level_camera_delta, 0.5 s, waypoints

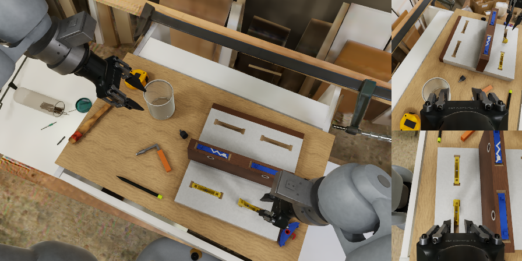R 153 699 86, -25 96 9, 35 0 94, 27. L -124 589 313, 53 85 -3, -4 0 -100, 47. Camera 1161, 0 93 37, 100 0 0

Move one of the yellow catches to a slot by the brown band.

R476522508500500500501 L500499500500500500501
